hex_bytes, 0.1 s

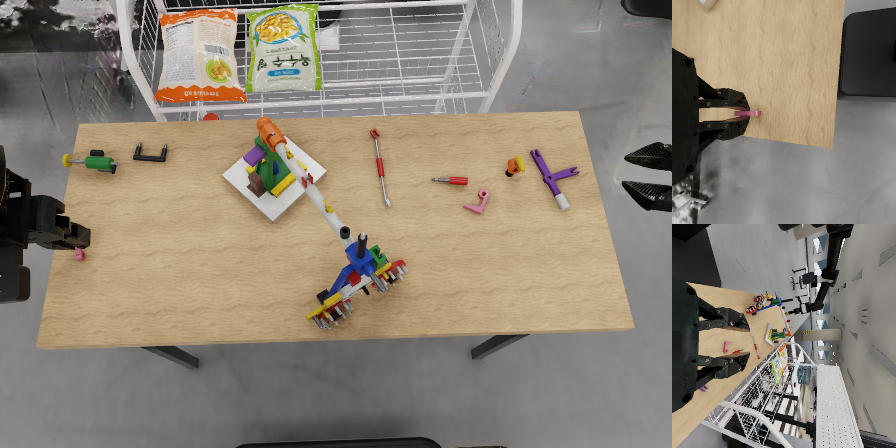R 402 606 329, -92 24 30, 31 0 95, 37. L -446 816 301, -1 99 12, -99 0 -11, 7. Camera 846, 0 92 38, 100 0 0

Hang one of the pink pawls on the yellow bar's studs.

80080080080080080099E7F98037A7800800800FFF
